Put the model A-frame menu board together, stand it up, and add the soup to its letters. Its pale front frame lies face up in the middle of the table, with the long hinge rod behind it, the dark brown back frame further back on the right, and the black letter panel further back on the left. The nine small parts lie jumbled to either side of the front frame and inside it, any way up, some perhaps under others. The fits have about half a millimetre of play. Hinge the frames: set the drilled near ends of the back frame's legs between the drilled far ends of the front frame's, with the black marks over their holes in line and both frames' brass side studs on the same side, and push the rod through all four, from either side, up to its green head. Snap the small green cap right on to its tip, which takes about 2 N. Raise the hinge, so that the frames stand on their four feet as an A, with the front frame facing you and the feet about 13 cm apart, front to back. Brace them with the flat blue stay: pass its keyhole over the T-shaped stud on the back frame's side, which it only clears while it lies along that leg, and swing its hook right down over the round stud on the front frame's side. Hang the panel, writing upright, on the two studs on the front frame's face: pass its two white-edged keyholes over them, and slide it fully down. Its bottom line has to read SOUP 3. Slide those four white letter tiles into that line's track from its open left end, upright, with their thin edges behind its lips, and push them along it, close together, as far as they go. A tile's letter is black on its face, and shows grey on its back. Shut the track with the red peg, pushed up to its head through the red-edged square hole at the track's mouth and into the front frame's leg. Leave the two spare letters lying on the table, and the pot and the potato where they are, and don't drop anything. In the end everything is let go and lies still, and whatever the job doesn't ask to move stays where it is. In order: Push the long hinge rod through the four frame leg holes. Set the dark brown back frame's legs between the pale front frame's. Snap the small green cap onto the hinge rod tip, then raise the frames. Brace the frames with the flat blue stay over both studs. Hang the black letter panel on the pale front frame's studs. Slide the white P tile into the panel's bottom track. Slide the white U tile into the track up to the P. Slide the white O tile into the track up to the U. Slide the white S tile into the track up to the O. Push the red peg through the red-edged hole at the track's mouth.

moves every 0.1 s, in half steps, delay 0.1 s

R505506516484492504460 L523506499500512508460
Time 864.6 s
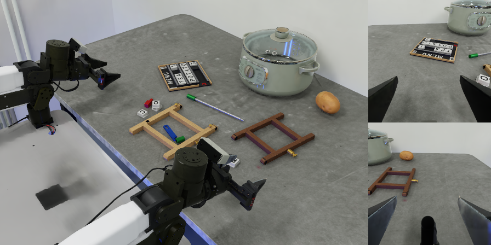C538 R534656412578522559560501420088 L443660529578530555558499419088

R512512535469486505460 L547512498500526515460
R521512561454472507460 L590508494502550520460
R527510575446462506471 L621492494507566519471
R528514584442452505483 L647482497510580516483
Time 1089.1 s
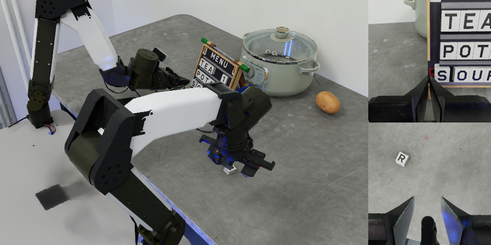C538 R529662415519594528582501442037 L502668524579536551554500416001

L515502505
L511498497
L509498490
L510496486
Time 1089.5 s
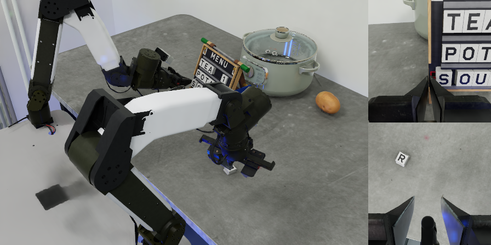C538 R529662415519594528582501442037 L504668525579535550554500416001

L508498488
L504498493
L504500495
hold
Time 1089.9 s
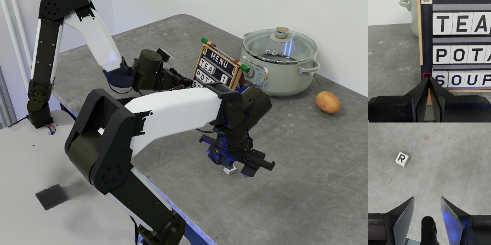C538 R529662415519594528582501442037 L505668523580535549553500415001

hold
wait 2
L481496492
L463488484
L447490482497492503525
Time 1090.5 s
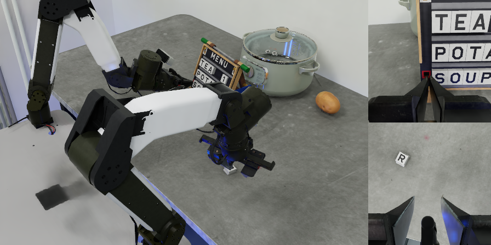C538 R529662415519594528582501442037 L503668521580535549553500415001

L443496482494484505525
L434512482489476509515
L431520481486468512500
L428524482486464512500
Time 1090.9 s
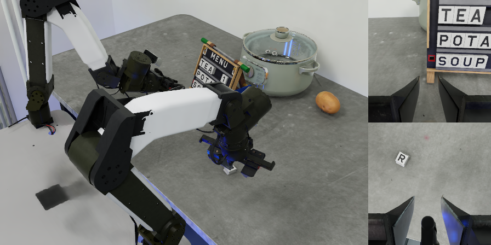C538 R529662415519594528582501442037 L493667517573540555560498420025

L426526483488462513500
L425526485488460513500
L431522485488462511500
L450512493492474506500
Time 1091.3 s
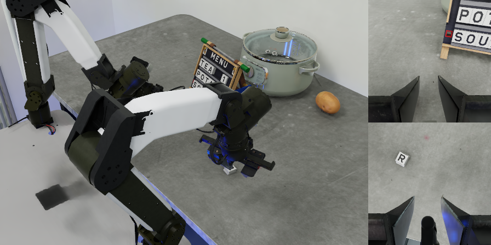C538 R529662415519594528582501442037 L482671513559549564575498433025

L458510495494478505500
L462506494497478503500
L464506493496480505500
L467508498498482506500
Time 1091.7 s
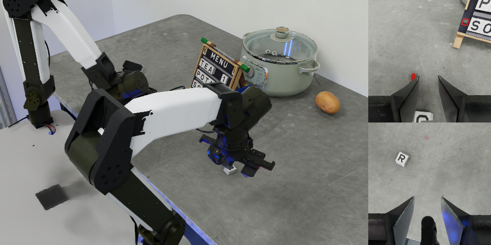C538 R529662415519594528582501442037 L474674510546555570584498446025

L473504500499486504500
L477502499501488503500
L481500500501488503500
L481502500501490503500
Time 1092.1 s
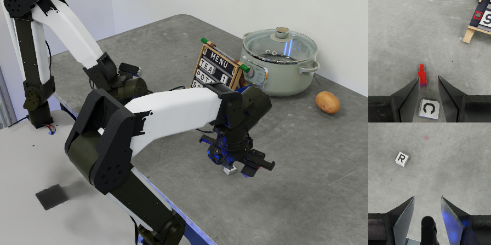C538 R529662415519594528582501442037 L470675509540558572588499452025

L479502500501490503500
L483500501501492503500
L487498502502494501500
L492496504
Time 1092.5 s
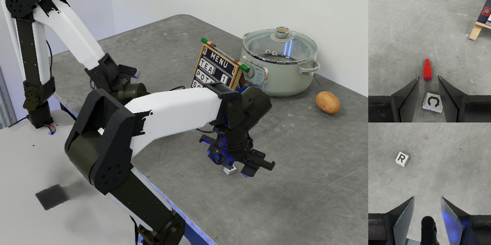C538 R529662415519594528582501442037 L468676508535559573590500457025

L495496503
L496496505
L496496505
L496496505
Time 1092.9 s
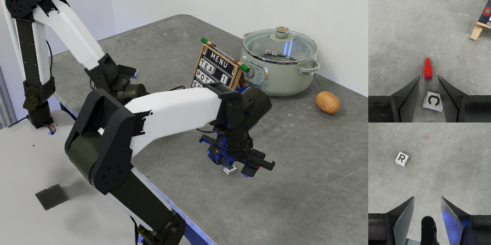C538 R529662415519594528582501442037 L467676508535559573591499458025

L496496505
L497496503
hold
hold
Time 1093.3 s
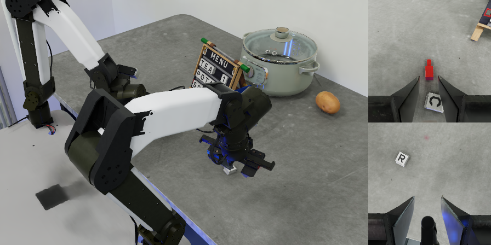C538 R529662415519594528582501442037 L467676509534558574591500458025

hold
hold
L505512506
L507522511
L507524511
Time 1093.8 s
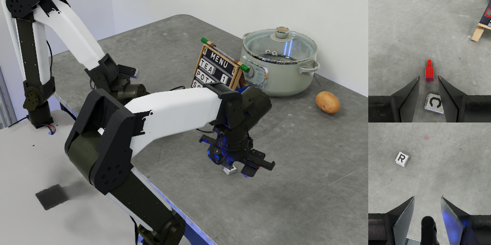C538 R529662415519594528582501442037 L467677509534558574591500459025

L506520508
L505520506
L503520505
L503520505
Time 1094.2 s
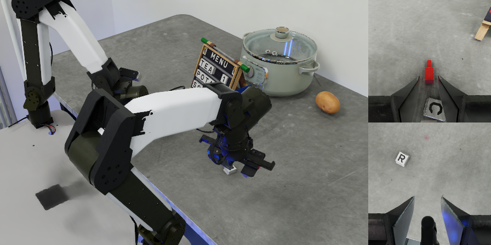C538 R529662415519594528582501442037 L468680511534557575591500459025

L503518505
L503518503
L502516501
L500514500
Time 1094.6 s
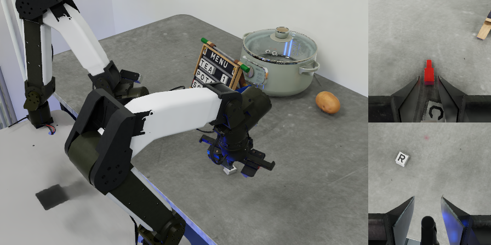C538 R529662415519594528582501442037 L469682512534557575591500459025

L500510500497500501480
L499508497497500501480
L499508497497500501489
L499506497497500503493
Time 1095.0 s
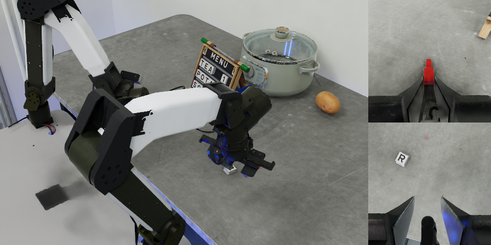C538 R529662415519594528582501442037 L469683513534557575591499459013

L499506497497502503493
L499506497497502501493
L499506497
L499506497
